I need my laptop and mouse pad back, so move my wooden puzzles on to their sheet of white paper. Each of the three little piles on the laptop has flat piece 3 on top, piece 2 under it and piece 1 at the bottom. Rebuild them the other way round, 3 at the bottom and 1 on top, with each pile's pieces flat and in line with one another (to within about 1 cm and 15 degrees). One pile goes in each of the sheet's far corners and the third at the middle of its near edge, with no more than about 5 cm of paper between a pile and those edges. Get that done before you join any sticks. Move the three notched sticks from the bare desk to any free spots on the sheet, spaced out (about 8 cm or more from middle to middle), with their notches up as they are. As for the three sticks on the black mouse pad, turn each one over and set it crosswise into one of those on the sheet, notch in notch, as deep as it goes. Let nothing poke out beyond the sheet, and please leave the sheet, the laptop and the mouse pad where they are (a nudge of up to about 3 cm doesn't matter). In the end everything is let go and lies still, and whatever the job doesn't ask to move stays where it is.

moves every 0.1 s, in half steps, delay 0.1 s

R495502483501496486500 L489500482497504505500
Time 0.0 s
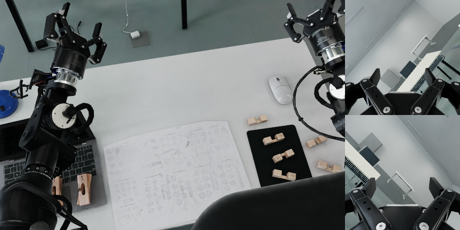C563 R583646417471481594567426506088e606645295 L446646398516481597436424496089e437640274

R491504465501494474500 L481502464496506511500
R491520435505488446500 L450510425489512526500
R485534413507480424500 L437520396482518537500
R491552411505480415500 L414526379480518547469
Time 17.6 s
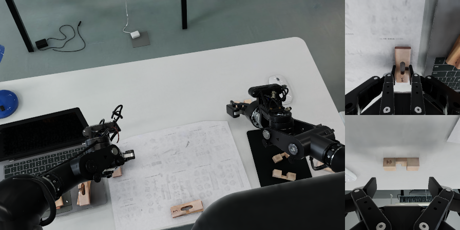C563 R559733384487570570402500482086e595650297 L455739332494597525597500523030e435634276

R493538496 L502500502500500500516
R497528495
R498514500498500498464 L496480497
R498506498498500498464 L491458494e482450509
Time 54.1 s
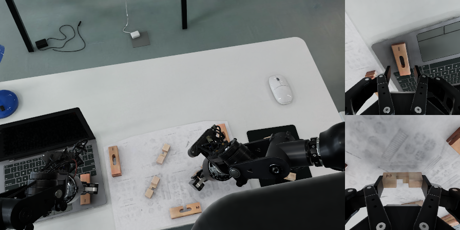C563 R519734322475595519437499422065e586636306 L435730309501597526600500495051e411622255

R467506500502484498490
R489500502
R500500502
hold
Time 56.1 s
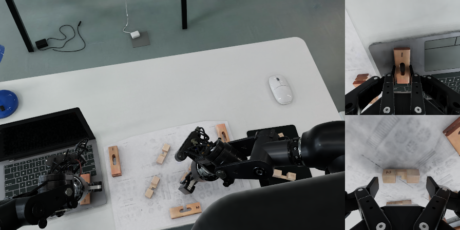C563 R514736321474595516446499416074e580635306 L435737310497597525599500511028e414627258

R635470509497484485469 L548454493502534500490
R643476508496484487488 L593456486502562500490
R652486504495486485500 L629468477500572498490e519472538
R652488506495486485500 L639476479500570498490e532484553
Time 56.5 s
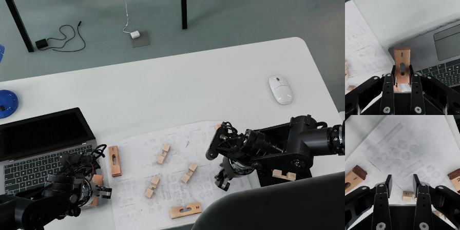C563 R539731321482598509459501409038e595624307 L447730307504597525598501481028e414623260

R648494503495486485500 L649480479500570498490
R648496505495486487500 L650486475500568498490
R644502502495486487500 L651494469498570498490
R646508503495486485500 L651498469498570498490
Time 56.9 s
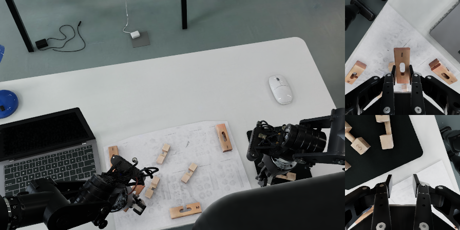C563 R569730321491600503471500404037e607616304 L476727302516597520578501437028e423622270

R610512501496488487500 L647504470500572500490
R575514503498492489500 L643510469500576500490
R533510500497494495500 L609514475500564500490
R513506496 L573516484500548500490
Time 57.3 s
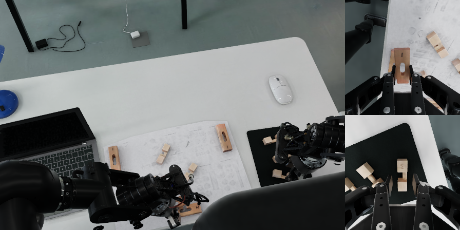C563 R588732321499600500479500402037e611614301 L504728296524597510538500407028e440625282

Re507506497 L532512494500524502490
Re507506495 L510504500500508502490
hold
L496500499
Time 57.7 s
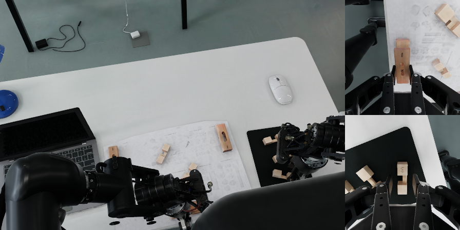C563 R588733321499600499480499402037e612614301 L511730295525597506523500403028e448625285

L494500499
L494500499
hold
hold
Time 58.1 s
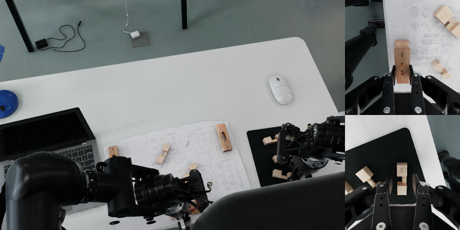C563 R589733321499600499480499402037e612615301 L511730295525597506522500403028e448625285

hold
hold
R500516500 L500514500
R500534500502502498500 L500526500
R498538500 L500526498
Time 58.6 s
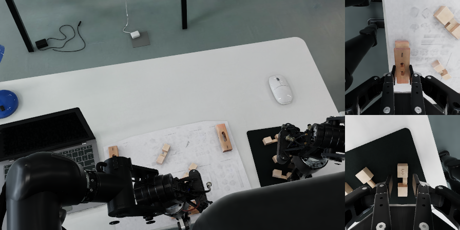C563 R589735321500600500479500402037e612616301 L510731295525597506522500403028e449625285

R497530495 L503520496
R496516499500500502470 L502512498500500498520e492522490
R496506499500500502470 L502506498500500498520e488520489
R498502500500500500482 L498504498500498500516
